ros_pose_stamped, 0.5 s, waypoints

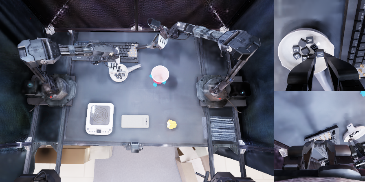R 269 -96 94, -3 62 -78, -91 30 28, 23. L 144 116 49, 2 -2 -100, 100 -2 2, 13. Camera -254 -15 1004, 25 1 -97, 1 -100 -1
right_pose: {position: {x: 0.2686, y: -0.0955, z: 0.0938}, orientation: {x: -0.519, y: 0.789, z: 0.284, w: 0.166}}
right_gripper: {position: 0.0230}
left_pose: {position: {x: 0.1441, y: 0.1156, z: 0.0488}, orientation: {x: 0.713, y: 0.701, z: 0.000, w: 0.011}}
left_gripper: {position: 0.0134}

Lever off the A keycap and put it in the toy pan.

right_pose: {position: {x: 0.2687, y: -0.0955, z: 0.0938}, orientation: {x: -0.521, y: 0.788, z: 0.284, w: 0.165}}
right_gripper: {position: 0.0000}
left_pose: {position: {x: 0.1400, y: 0.1193, z: 0.0361}, orientation: {x: 0.714, y: 0.700, z: 0.007, w: -0.008}}
left_gripper: {position: 0.0000}
